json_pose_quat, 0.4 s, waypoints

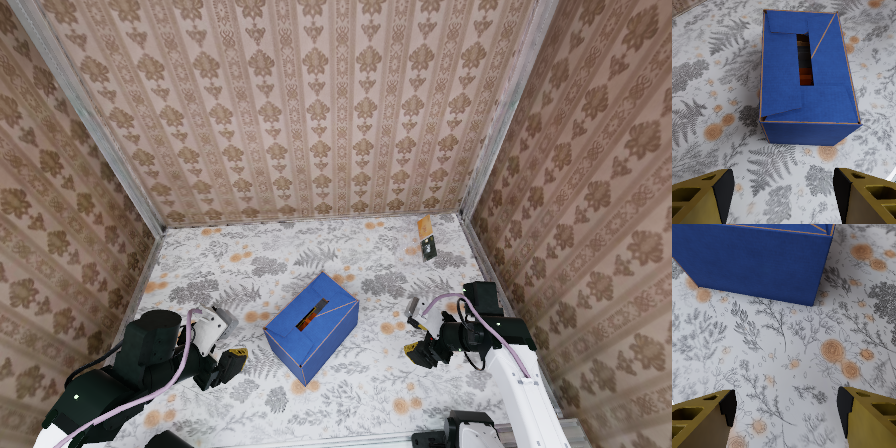R 197 -227 181, 35 60 -72, 85 -53 -3, 60. L 178 167 262, 53 -53 -66, -70 -71 0, 59. Camera -89 -35 896, 67 -4 -74, -7 -100 -1
{"right": {"position": [0.197, -0.227, 0.181], "rotation": [0.192, -0.814, -0.446, -0.318], "gripper": 0.060}, "left": {"position": [0.178, 0.167, 0.262], "rotation": [0.155, 0.843, -0.348, 0.379], "gripper": 0.059}}

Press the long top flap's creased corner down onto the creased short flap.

{"right": {"position": [0.201, -0.227, 0.190], "rotation": [0.186, -0.811, -0.445, -0.332]}, "left": {"position": [0.178, 0.167, 0.261], "rotation": [0.157, 0.844, -0.349, 0.374], "gripper": 0.060}}
